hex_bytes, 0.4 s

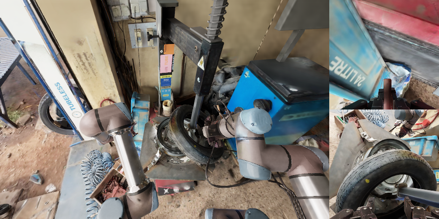R 204 573 386, -19 87 45, -17 -48 86, 52. L -281 1111 739, 25 95 21, 54 4 -84, 14. Camera 1627, 0 72 69, 100 0 0

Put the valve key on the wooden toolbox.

80080080080080080068E5C79459678607ED6FDFFF
